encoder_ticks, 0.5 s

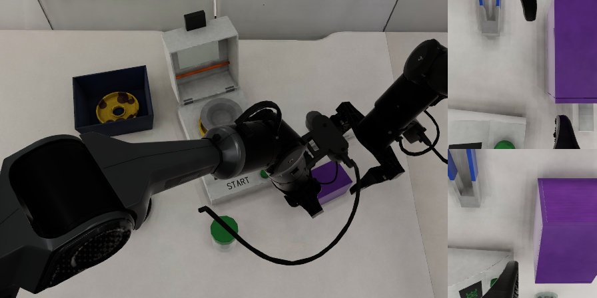R joints 0 116 -72 28 63 48, 325 -188 80, -21 42 -88, -88 -47 -1, 82. L joints -54 126 -89 -2 36 10, 290 -113 74, 16 -30 -94, -88 -48 0, 35. Camera 3 7 713, 49 1 -87, 1 -100 0
2051,3366,1229,2370,2761,2598,82,1432,3486,1033,2023,2452,2158,35

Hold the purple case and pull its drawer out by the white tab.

2051,3368,1227,2370,2764,2598,81,1429,3493,1036,2020,2442,2161,33
